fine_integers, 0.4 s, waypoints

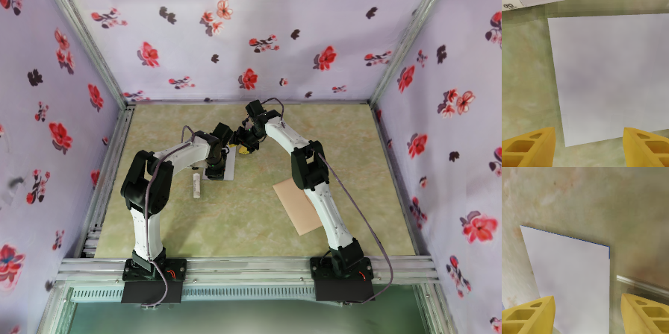R 474 48 33, 1 63 -77, -8 -77 -63, 44. L 356 111 51, 19 -4 -98, 98 -7 19, 43. Camera -175 -1 960, 51 -1 -86, -1 -100 0
47393,4806,3343,-24539,1037,235,4361,35639,11139,5124,21856,20248,1745,4322

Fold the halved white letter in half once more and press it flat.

47558,5053,4022,-24406,903,47,4354,34382,11591,3636,22231,20825,1370,4416
